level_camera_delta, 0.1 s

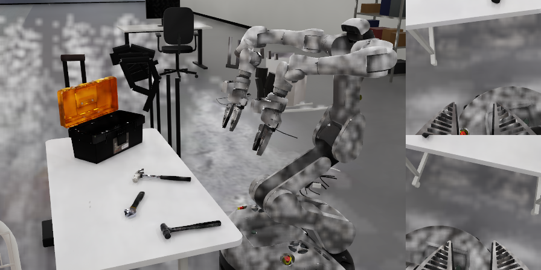R 119 677 1969, -29 93 -20, -56 0 83, 47. L 225 681 1689, -32 95 -7, -22 0 98, 44. Base. Camera 824, 0 34 94, 100 0 0

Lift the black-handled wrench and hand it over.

R507501500501501499501 L493491500500500502501
